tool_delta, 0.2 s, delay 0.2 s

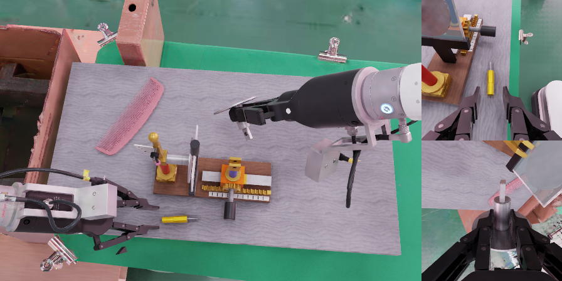R 50 648 283, -61 76 24, -74 -44 -50, 20. L -108 771 126, 76 65 4, 5 0 -100, 31. Camera 990, 0 94 34, 100 0 0

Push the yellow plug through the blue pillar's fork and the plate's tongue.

R505509497507510476480 L500500500500500500499
